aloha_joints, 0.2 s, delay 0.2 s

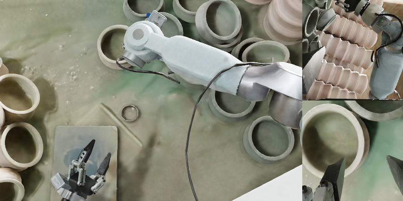R joints -23 74 -25 63 117 7 64, 600 -125 131, 35 -6 -94, -79 -56 -26, 52. L joints 87 -52 -9 -91 -119 35 28, 339 89 266, 64 -77 -3, 31 22 93, 90. Camera 120 56 1202, 28 -14 -95, -43 -90 0
[1.517, -0.911, -0.157, -1.581, -2.078, 0.617, 0.492, 0.89, -0.409, 1.287, -0.440, 1.093, 2.048, 0.115, 1.112, 0.51]

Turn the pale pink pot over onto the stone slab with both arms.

[1.517, -0.911, -0.157, -1.581, -2.078, 0.617, 0.492, 0.89, -0.407, 1.291, -0.438, 1.071, 2.050, 0.113, 1.099, 0.52]
